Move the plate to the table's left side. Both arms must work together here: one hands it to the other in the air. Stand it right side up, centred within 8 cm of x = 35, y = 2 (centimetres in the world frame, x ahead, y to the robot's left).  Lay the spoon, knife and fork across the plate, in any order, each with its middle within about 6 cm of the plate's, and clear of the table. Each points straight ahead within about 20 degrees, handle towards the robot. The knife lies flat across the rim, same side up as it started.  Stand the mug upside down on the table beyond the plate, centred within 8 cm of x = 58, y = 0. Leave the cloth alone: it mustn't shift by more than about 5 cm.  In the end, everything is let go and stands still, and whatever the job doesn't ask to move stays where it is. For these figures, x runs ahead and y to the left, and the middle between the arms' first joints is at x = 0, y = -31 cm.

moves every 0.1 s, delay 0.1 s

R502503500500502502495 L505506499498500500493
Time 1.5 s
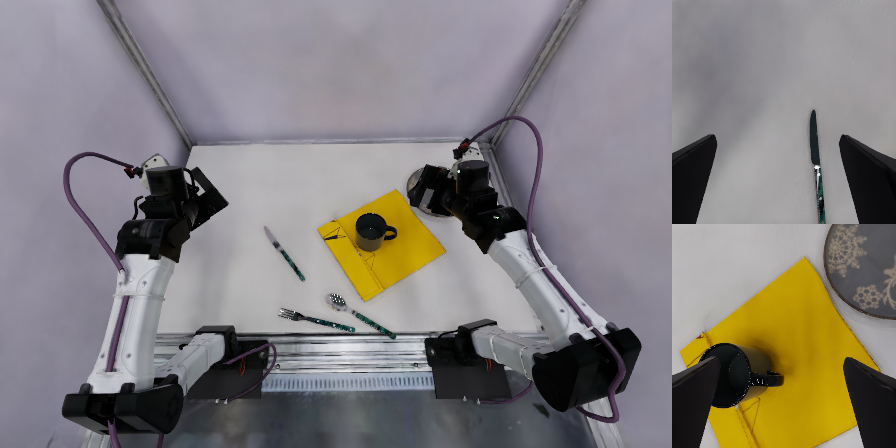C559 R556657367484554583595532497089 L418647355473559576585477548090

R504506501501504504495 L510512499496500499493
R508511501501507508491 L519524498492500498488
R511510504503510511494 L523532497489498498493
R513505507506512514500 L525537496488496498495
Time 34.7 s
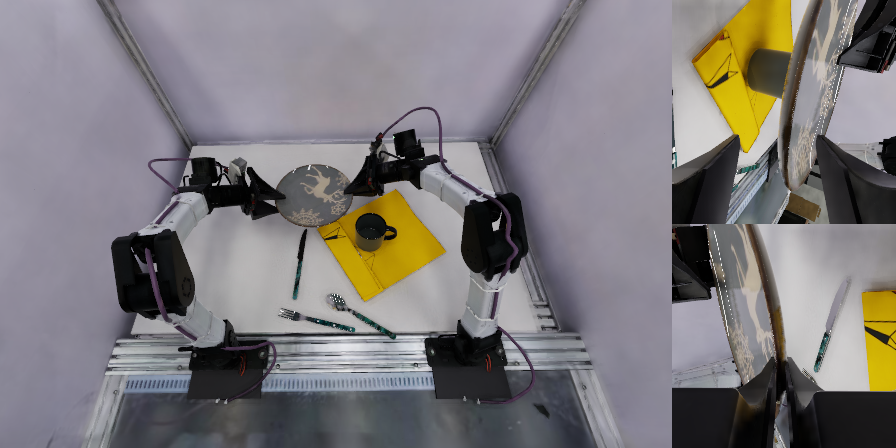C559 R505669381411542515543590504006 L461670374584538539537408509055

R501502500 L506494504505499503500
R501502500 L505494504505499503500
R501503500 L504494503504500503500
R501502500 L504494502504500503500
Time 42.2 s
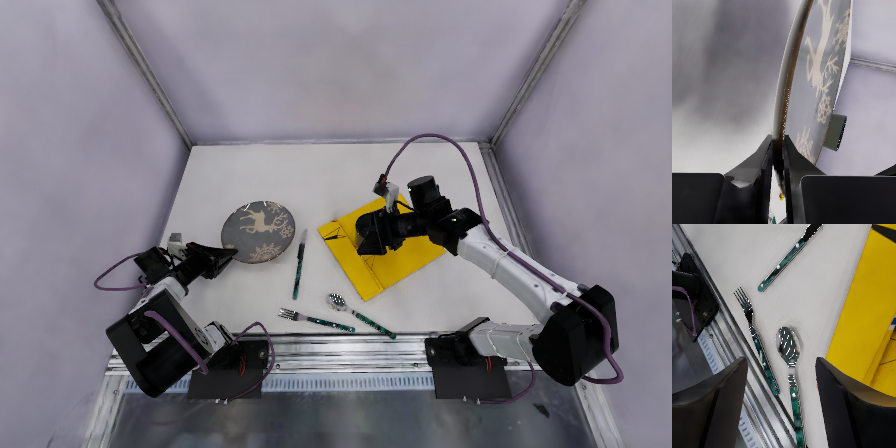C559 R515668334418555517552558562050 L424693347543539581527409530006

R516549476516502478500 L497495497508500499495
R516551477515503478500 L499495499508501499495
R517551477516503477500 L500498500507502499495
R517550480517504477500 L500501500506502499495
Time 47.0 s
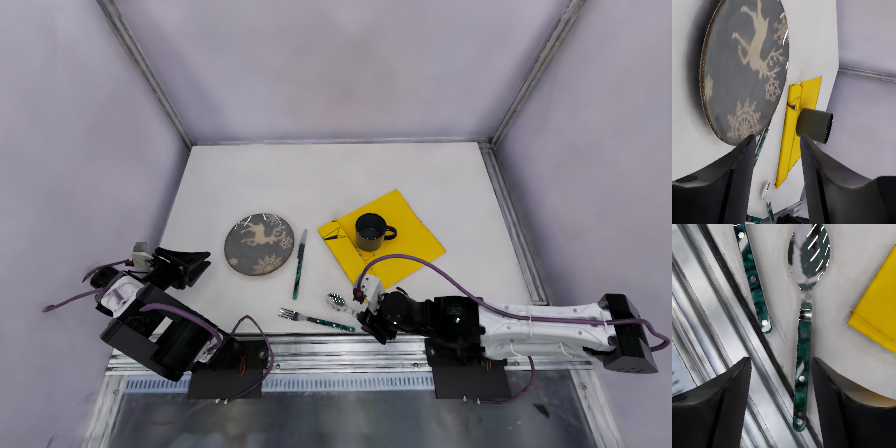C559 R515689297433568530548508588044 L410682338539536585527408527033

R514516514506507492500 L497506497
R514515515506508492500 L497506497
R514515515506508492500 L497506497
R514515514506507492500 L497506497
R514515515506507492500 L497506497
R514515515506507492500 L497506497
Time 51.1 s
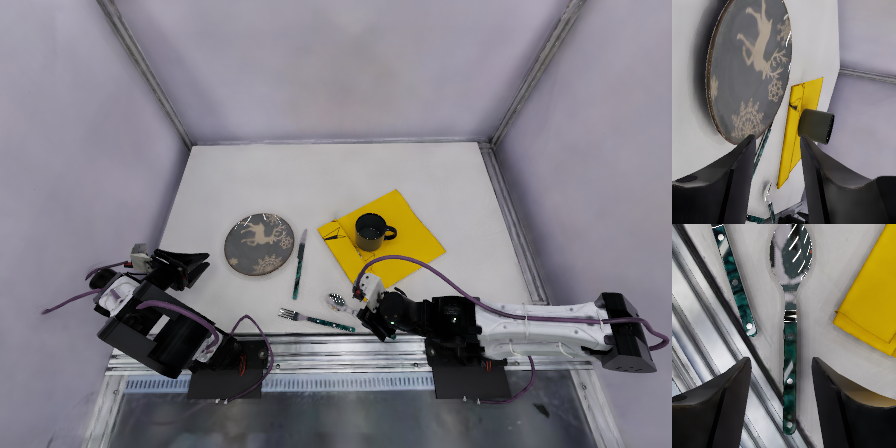C559 R516691299436568536552503586044 L409683338538537585527408528033

R516514513505507492500
R516514513505507492500
R515514512505507492500
R516515512505506492500
R515515512505506492500
R515514512505506492500
R515515512505506492500
R515514512505506492500
R515513512505506492500
R515514512505506492500
R515513512505506492500
R515513512505506492500
R515513512505506492500
R515513512505506492500
R515513512505506492500
R514513511504506493500
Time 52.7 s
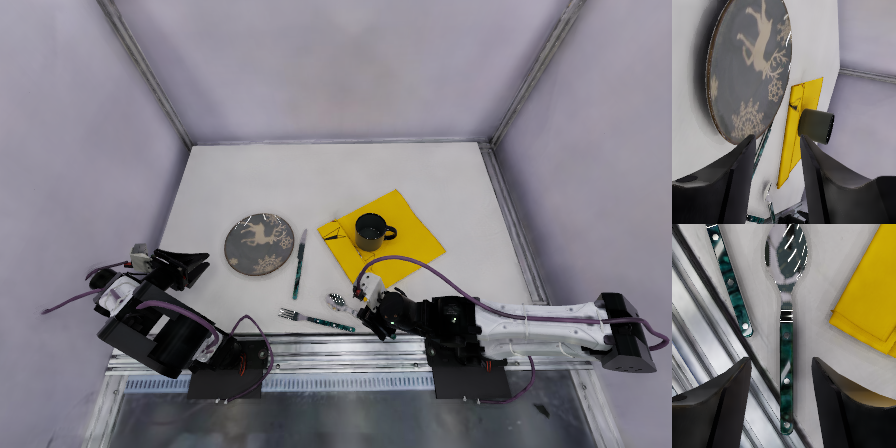C559 R517691300437568538553502585044 L409683338538537585527408528033

R512511509503505494500
R508506506502503496500
R505502504502502498500
R504501503502502498500
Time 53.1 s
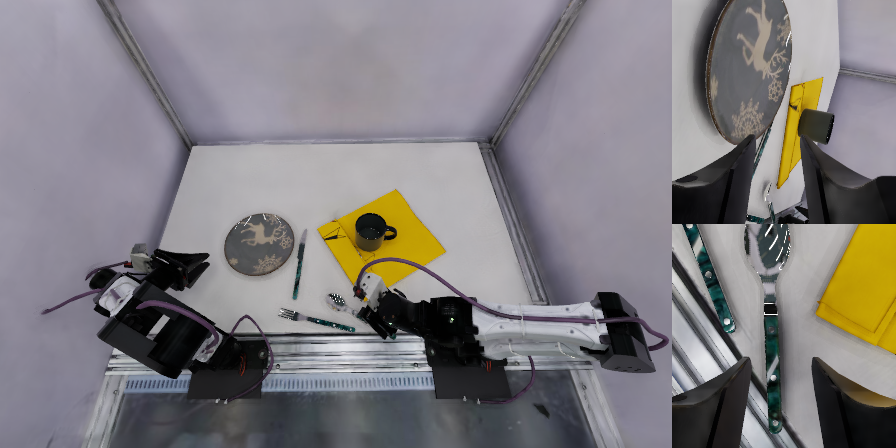C559 R519694302442570541555498583044 L409683338538537585527408528033

R504501503
R504502503
R503501502
R503501502
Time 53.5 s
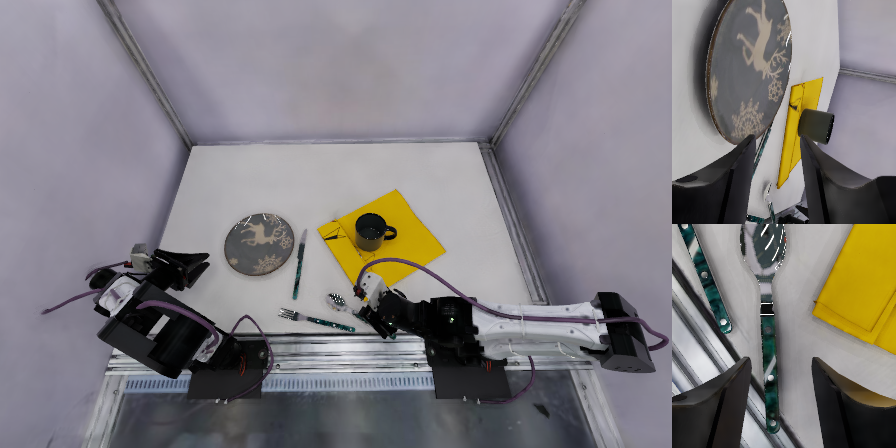C559 R519694302442570542556497583044 L409683338538537585527408528033

R503501502
R503501502
R503501502
R503501502
R502501501
R502501501
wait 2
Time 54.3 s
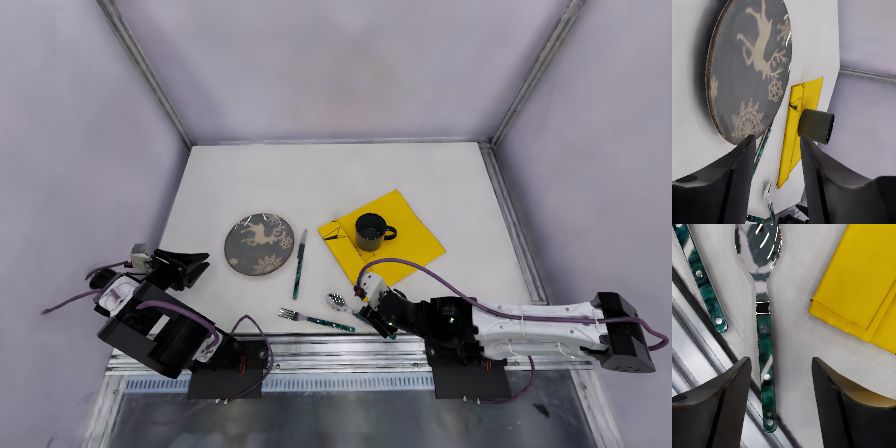C559 R520694302443570543557496582044 L409683338538537585527408528033

hold
R499505498499499500500
R497510495498498501500
R495519492497496502500
R491523489497495504500
R488515490497495505500
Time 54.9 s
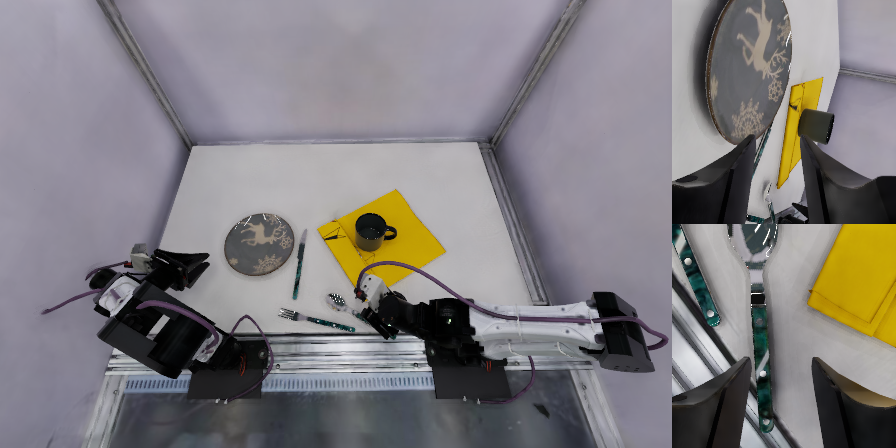C559 R521699302446573542556495582044 L409683338538537585527408528033

R485510492497495507500
R483506493498496508500
R485504493498496507500
R487504494499496506500
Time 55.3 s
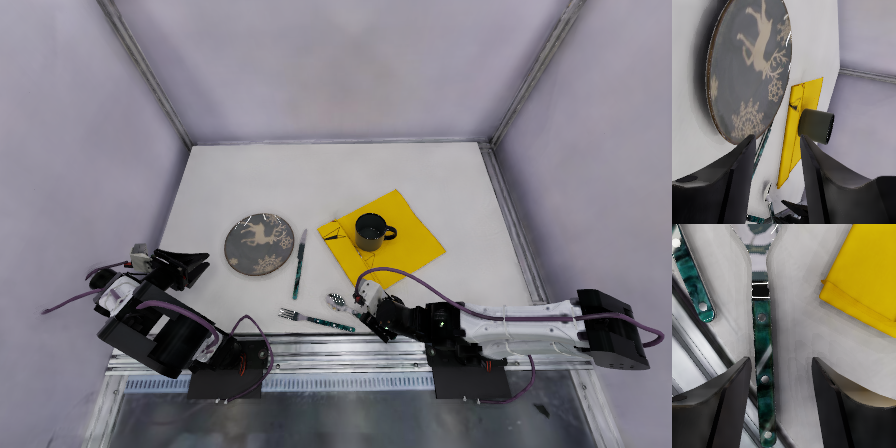C559 R521705301446574540555495583044 L409683338538537585527408528033

R487502494499496506500
R488505494499497506500
R490506494499497505500
R489505495499497505500
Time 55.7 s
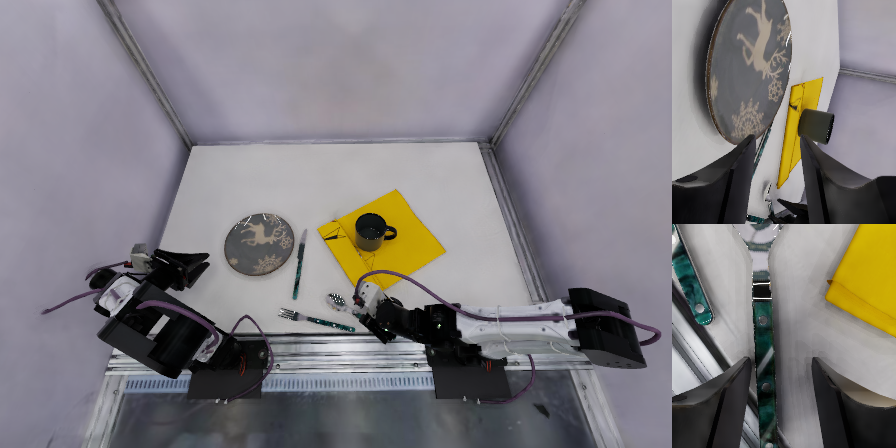C559 R521708301445573540555496583044 L409683338538537585527408528033

R491506495499497504500
R493507495498497503500
R494505495498497502500
R497505494498497501500
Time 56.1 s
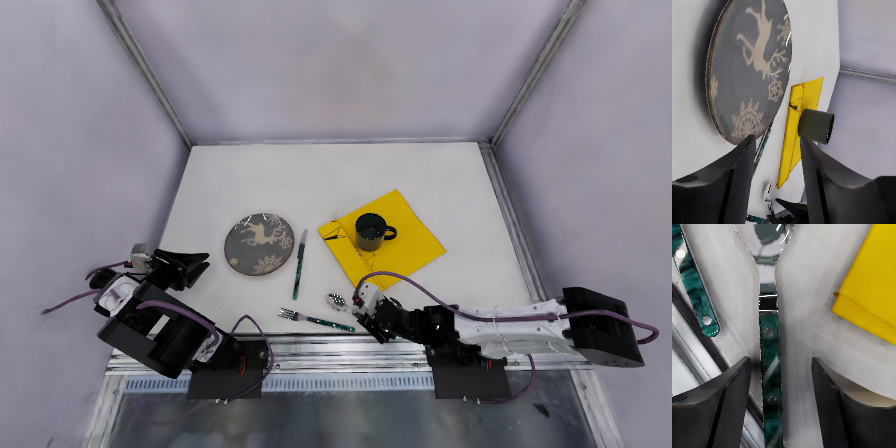C559 R518708301441570540555498584044 L409683338538537585527408528033

R499505494498497500500
R500505494498497500500
R500505494498497500500
R500505494498497499500
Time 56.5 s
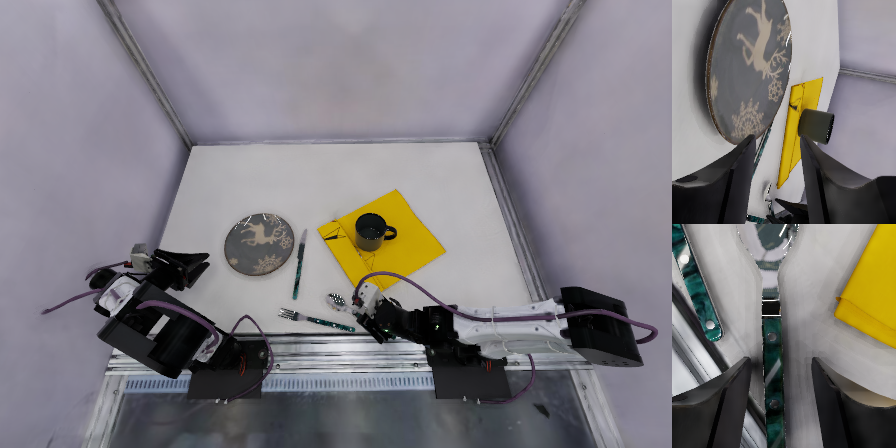C559 R518708301440569540555499584044 L409683338538537585527408528033

R501505494498497499500
R501505494498497499500
R501505494498497499500
R501505494498497499500
R501505494498497499500
R501505494498497499500
R501505494498497499500
R501505495498498499500
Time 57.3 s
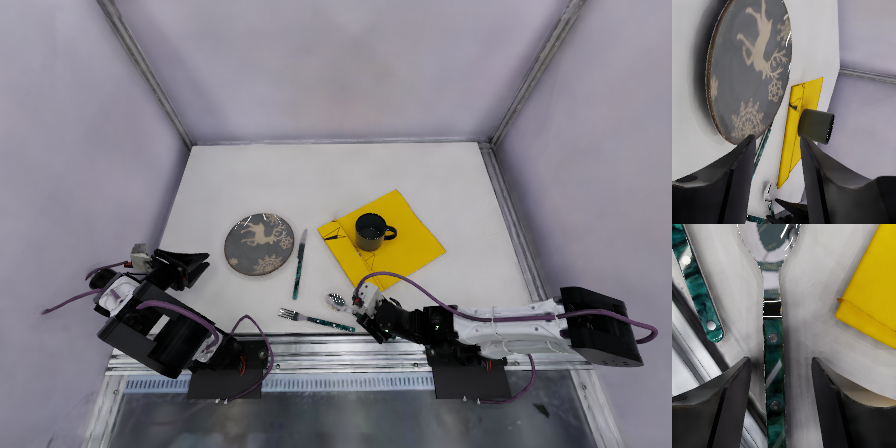C559 R518708301440569540555499584044 L409683338538537585527408528033

R502505496
R502505496
R502505496
R502505496499498498460
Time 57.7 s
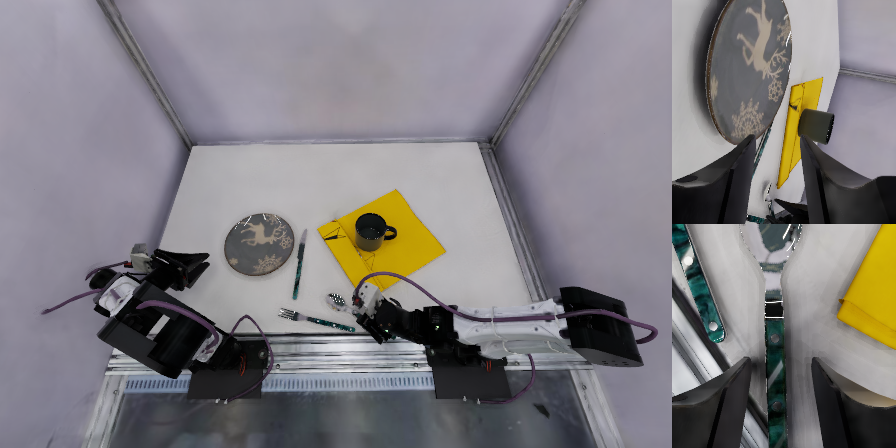C559 R517708301439569540555500584044 L409683338538537585527408528033

R503505496499498498460
R503505496499498498470
R503505495498498498487
R503505495498498498487
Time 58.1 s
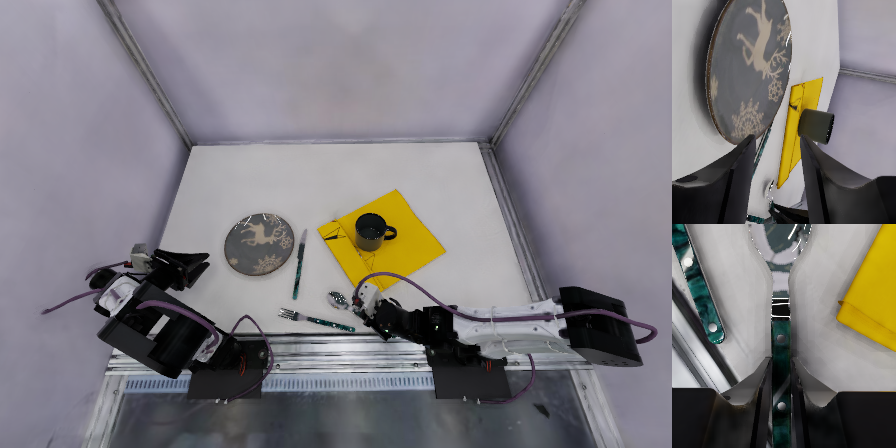C559 R517708301439569540554499584014 L409683338538537585527408528033

R503505495498498498487
R503497495498498498490
R503489495498498498490
R500472498498500498490
R496457501497501498490
R481455512497507501490
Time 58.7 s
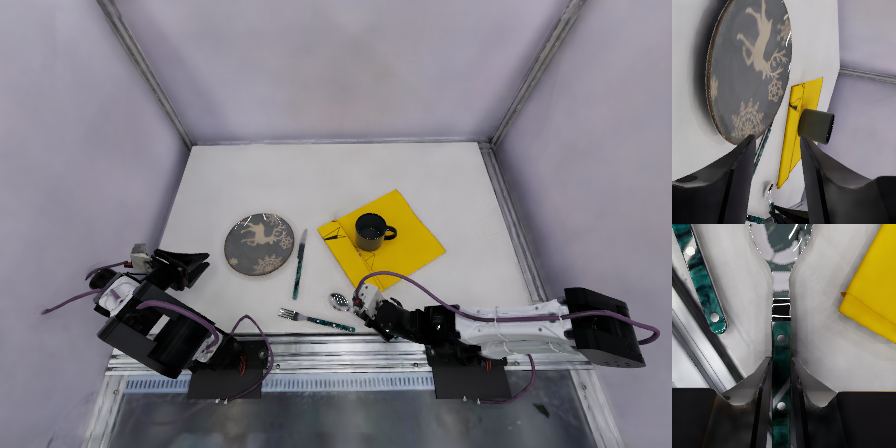C559 R519707300441572538553499585014 L409683338538537585527408528033

R466459521498512505490
R464471525498514506490
R461480530497516507490
R457479533498518510490
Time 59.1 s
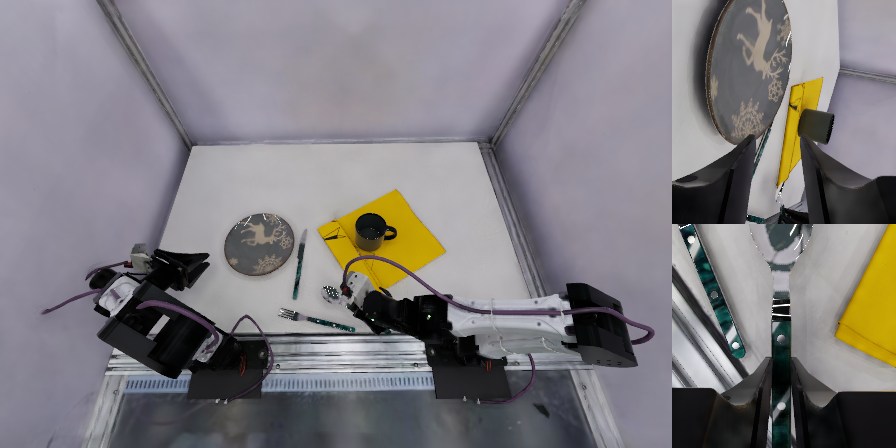C559 R512701303445575538558501582014 L409683338538537585527408528033

R448471537499520514490
R450468532502516516490
R450468534502517516490
R451470537502518516490
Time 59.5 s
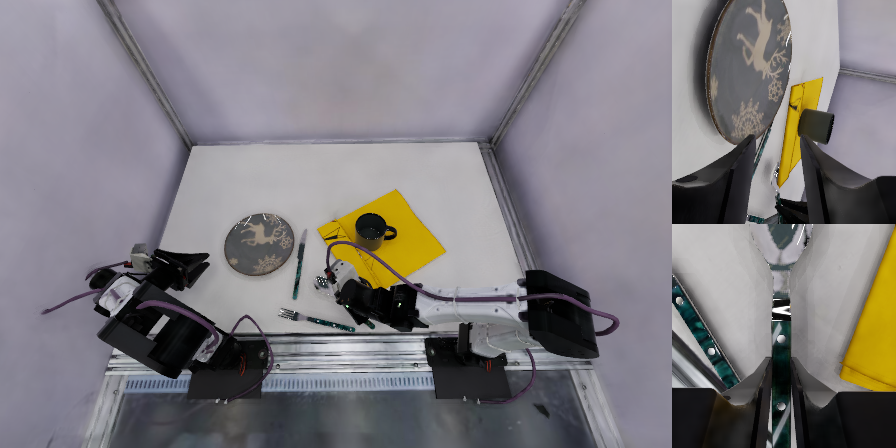C559 R504702309451577540568505573014 L409683338538537585527408528033

R446470542502520515490
R452471537503518515490
R453470537503518514490
R453470538503519514490
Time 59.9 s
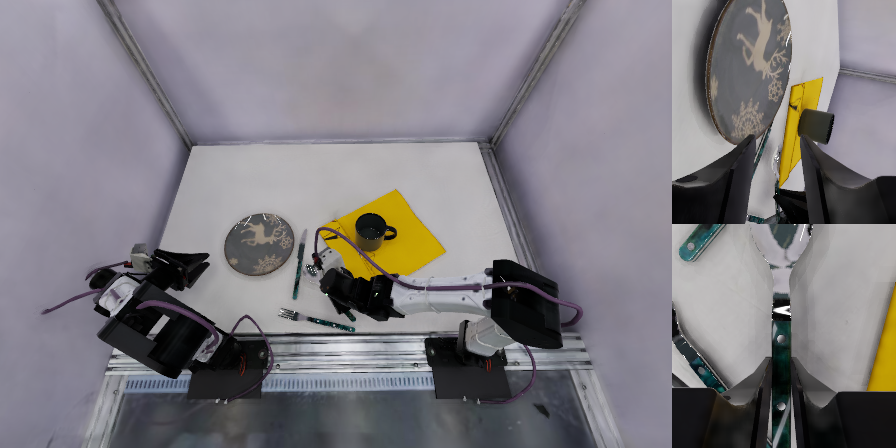C559 R493702315453576545577510564014 L409683338538537585527408528033

R448470543502521514490
R459473537503518512490
R463475536502518511490
R464476537502519510490
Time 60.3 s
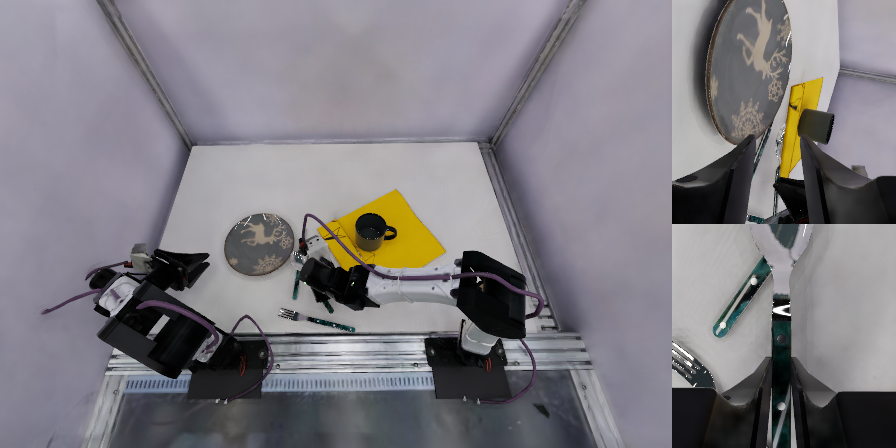C559 R481700323454574549583516553014 L409683338538537585527408528033

R456475542501521511490
R464476537502519510490
R467477536502519509490
R468476536501519508490
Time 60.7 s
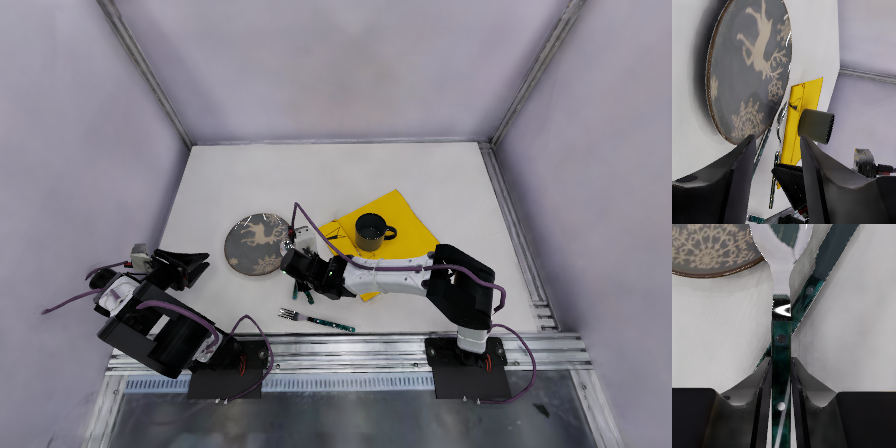C559 R471700330458573553589521541014 L409683338538537585527408528033

R460475541501521509490
R468477537502518508490
R472479537502519508490
R473479536501520507490
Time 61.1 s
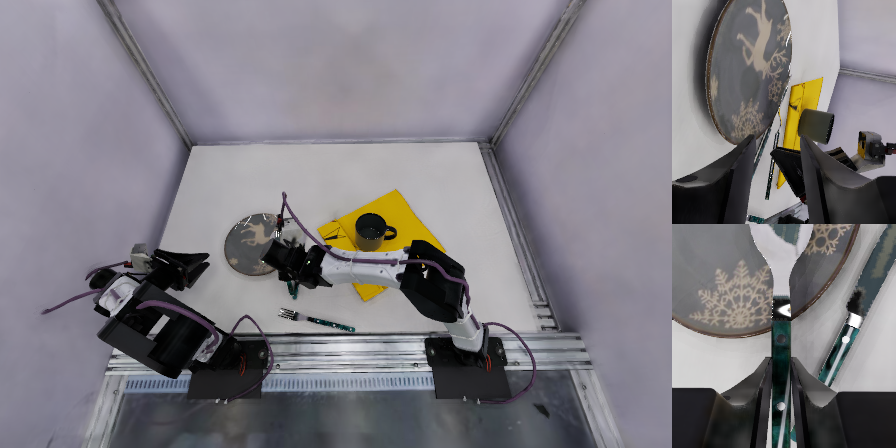C559 R460699337462573556592526528014 L409683338538537585527408528033

R464477541501521508490
R472477536502518507490
R477481535501518506490
R481484532501518505490
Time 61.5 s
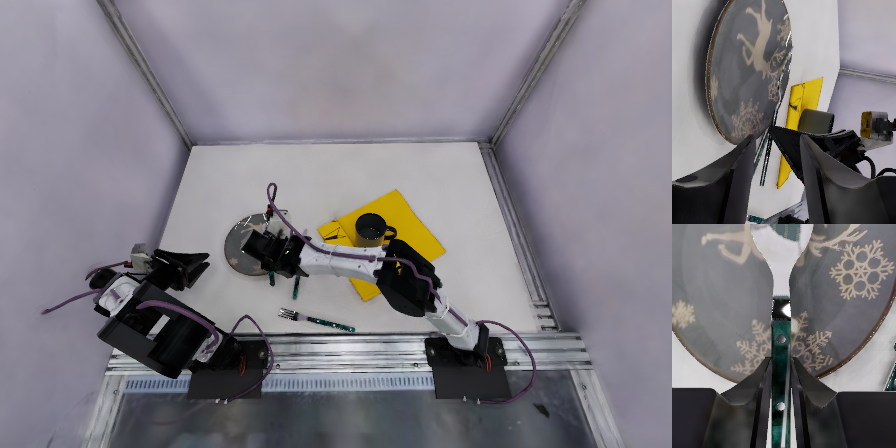C559 R449699344466573559594531515014 L409683338538537585527408528033

R481482531502516505490
R487490525503513504490
R496496518503510501490
R498494517504508502490
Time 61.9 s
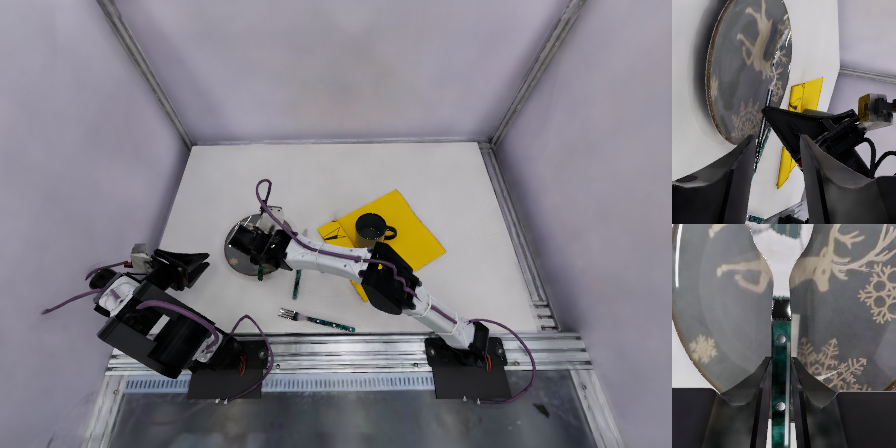C559 R442701348470574560594534505014 L409683338538537585527408528033

R495492516505507503490
R495489516506506504490
R493489515505506504490
R493492514505505504490
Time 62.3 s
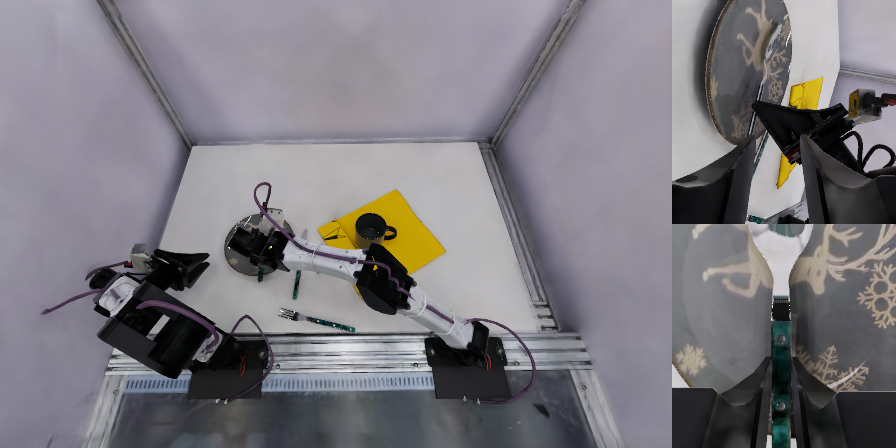C559 R442704349472575560594533503014 L409683338538537585527408528033

R493494513505505503490
R496493511504505503490
R495495511504504503490
R496498511504504502490
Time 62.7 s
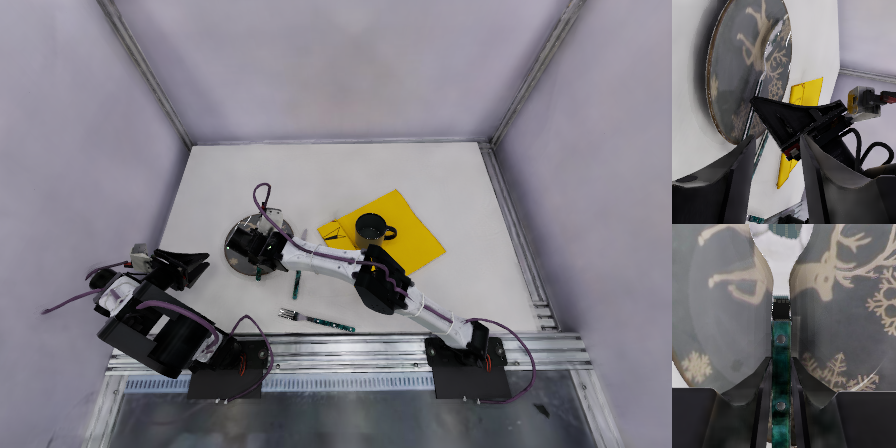C559 R440705350472574561594534502014 L409683338538537585527408528033

R496498511504504502490
R497498510504504502490
R498498510504504501490
R499498510504504501490
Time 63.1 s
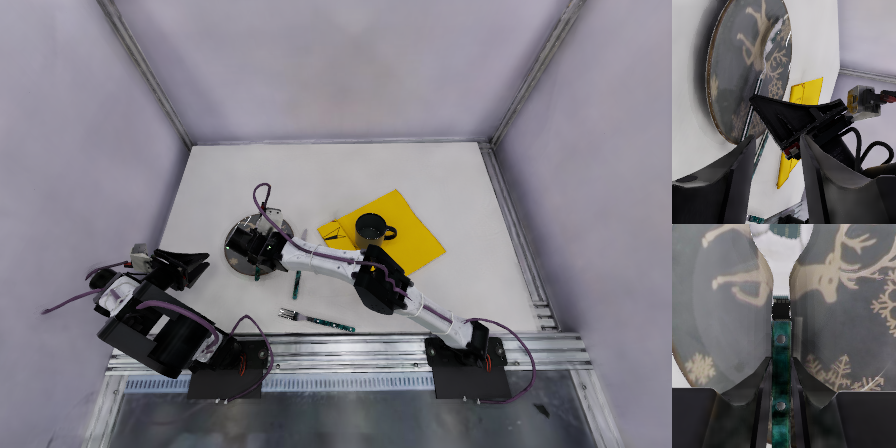C559 R439705350471573562594535502014 L409683338538537585527408528033

R500498510504504501490
R500498511503504501490
R500498511504504501490
R500498511504504501490
R499498509503504501490
R500498510504504501490
R500498510504504501490
R500498510504504501490
R500498511503504501490
R500498510503504500515
R500499509503504500515
R500500508503503500514
R502497507503503500500
R502495507503503500500
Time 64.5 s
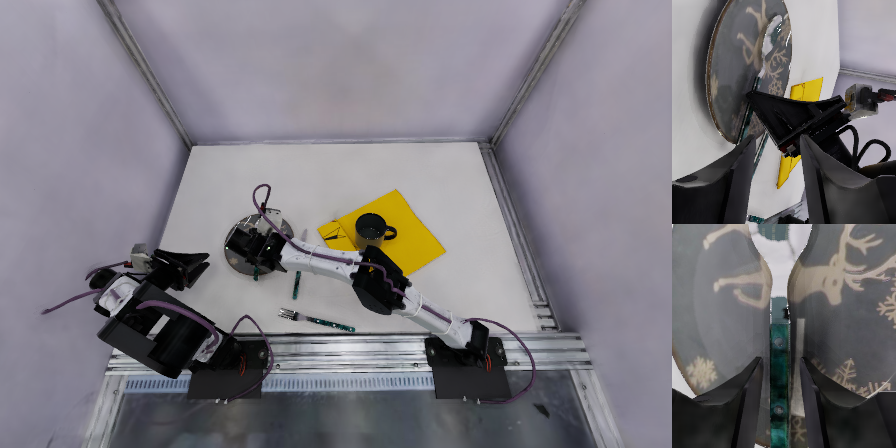C559 R439706351471573562593536501027 L409683338538537585527408528033

R502492507503503501500
R502479507503503503500
R502466507503503505500
R502450507503503508500
R502435507503503510500
R501421507503502513500
R500425507503502512500
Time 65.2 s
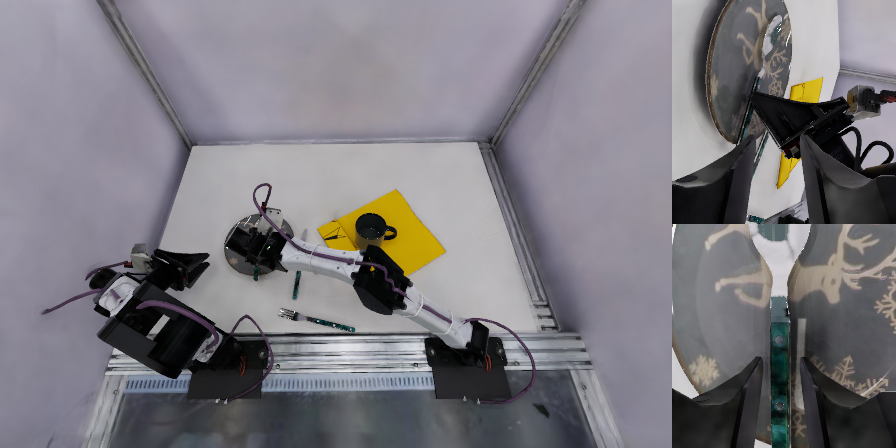C559 R439703351471573562593537501028 L409683338538537585527408528033

R500421507503502513500
R503432505503501511500
R505438503503499510500
R513447494505493508500
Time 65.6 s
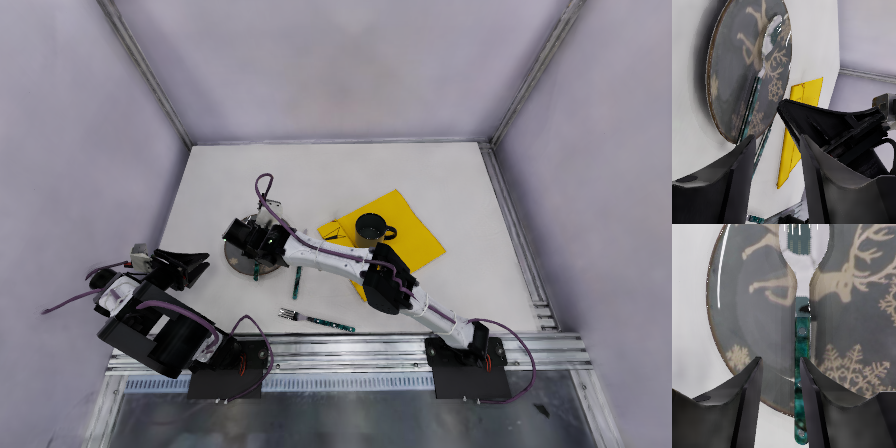C559 R439693350467570563591542501028 L409683338538537585527408528033

R521457487506487505500
R525464480509481503500
R520463478511477504500
R507461486511481506500
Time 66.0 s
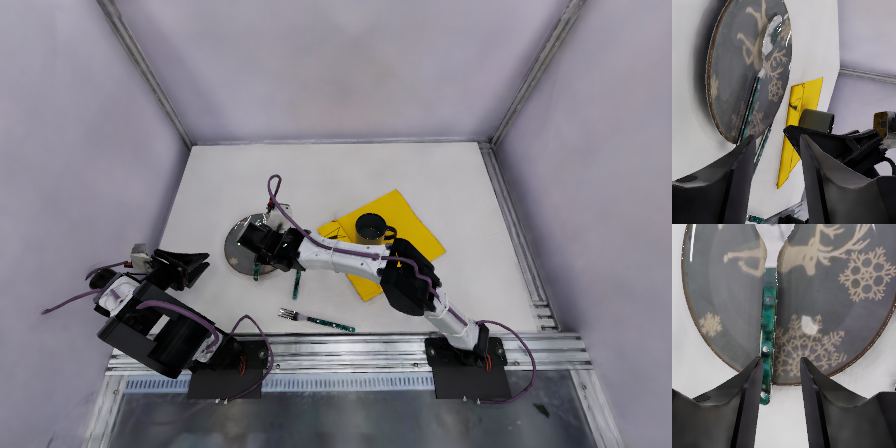C559 R449693344464573559592537511028 L409683338538537585527408528033

R505462485511479506505
R507465483512478506505
R508470484510481505500
R510469480511479504500
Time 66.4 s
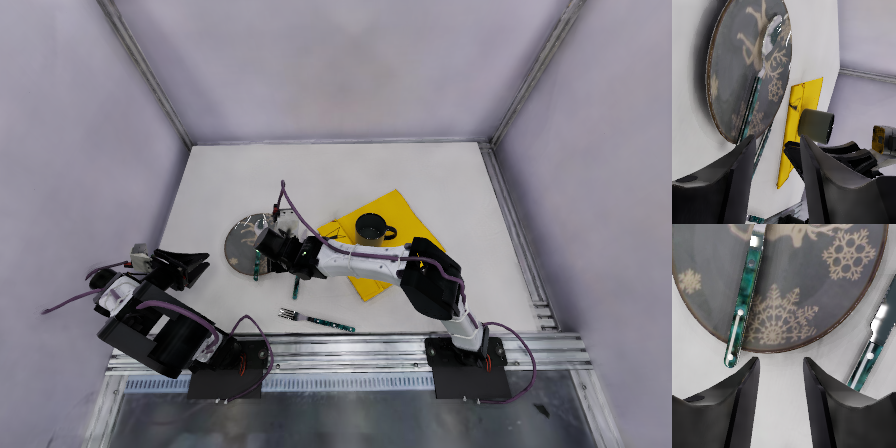C559 R457693338457572555590533529032 L409683338538537585527408528033

R507466477511477505500
R506470479510481505500
R508471476510479504500
R508472476511477504500
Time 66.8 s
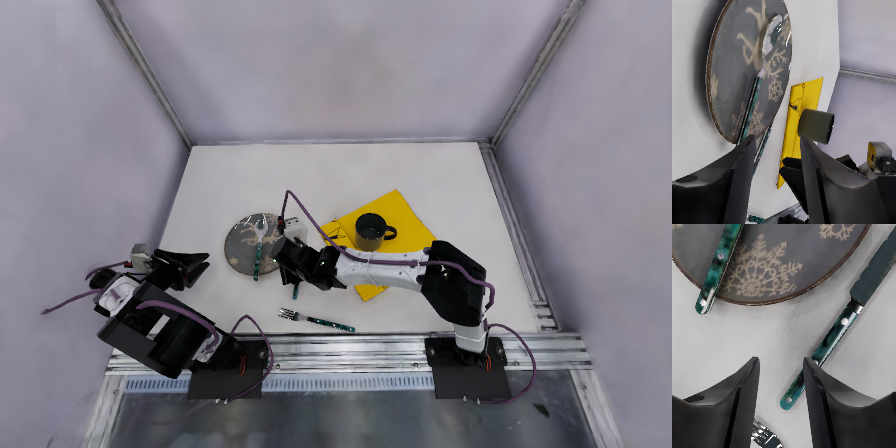C559 R463694331450571550585527546032 L409683338538537585527408528033

R507475480509481504500
R510475477510479503505
R510475476510477504505
R508477479509481504500
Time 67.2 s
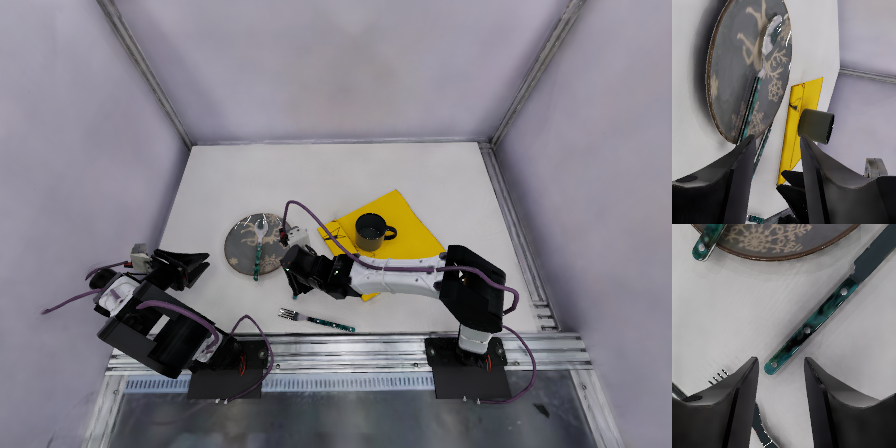C559 R470695324445571543576522561035 L409683338538537585527408528033

R510478476509479503500
R509478475510477503500
R508480479509481503500
R511481476509479502500
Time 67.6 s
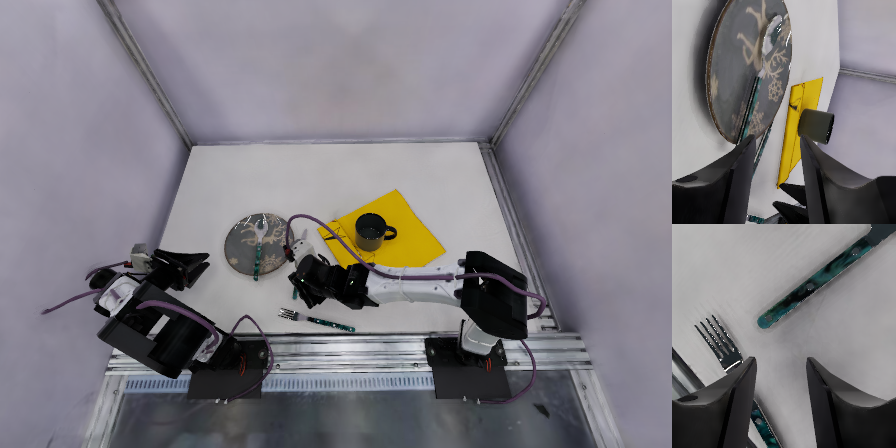C559 R477696317441572536564515575037 L409683338538537585527408528033

R511481476509478503500
R510483479508481503500
R509484480508481503500
R505483482508483504500
